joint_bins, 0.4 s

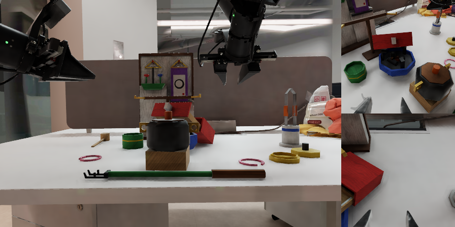R joints 22 108 86 -15 19 14, 520 -155 182, 80 -3 -60, -4 -100 0, 32. L joints -6 76 33 25 34 13, 367 160 180, 70 -67 -26, -69 -72 0, 28. Camera -32 -14 118, 100 3 -3, 3 -100 -2

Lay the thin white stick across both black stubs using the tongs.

155 145 147 117 160 154 92 128 128 128 128 128 128 83
